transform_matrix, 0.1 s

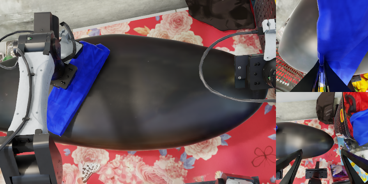R 277 -263 507, 51 -2 -86, 0 -100 2, 98. L 347 211 306, 2 4 -100, -52 -85 -4, 9. Camera 46 25 1237, 25 -2 -97, -10 -100 0
right matrix: 0.859 0.004 0.511 0.277 0.014 -1.000 -0.016 -0.263 0.511 0.021 -0.859 0.507; gripper: 0.098
left matrix: 0.853 -0.522 0.021 0.347 -0.523 -0.852 0.038 0.211 -0.002 -0.043 -0.999 0.306; gripper: 0.009

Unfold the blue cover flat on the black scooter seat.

left matrix: 0.851 -0.525 -0.004 0.345 -0.525 -0.851 0.002 0.204 -0.005 0.001 -1.000 0.294; gripper: 0.000
